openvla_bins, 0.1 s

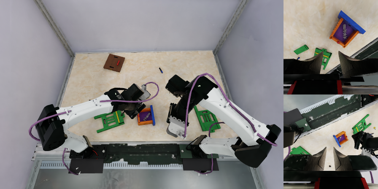R 136 117 663, -32 71 62, -91 -42 2, 23. L -54 91 817, 29 15 95, 65 69 -31, 55. Camera 862, -3 -48 -88

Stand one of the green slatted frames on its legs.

128 128 128 128 128 128 69 121 128 129 125 126 134 162
